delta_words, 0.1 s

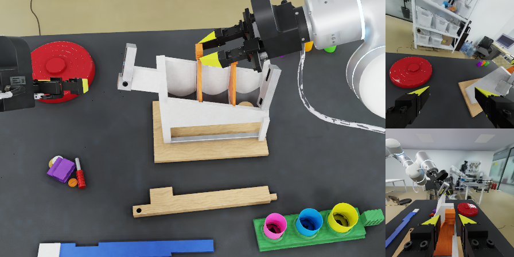R 27 608 531, -94 33 -7, -8 -1 100, 30. L -240 658 493, 47 67 58, 88 -38 -27, 85. Camera 842, 0 85 52, 100 0 0

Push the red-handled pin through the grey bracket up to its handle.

R up 4 away 1 tipaway 0 open 1
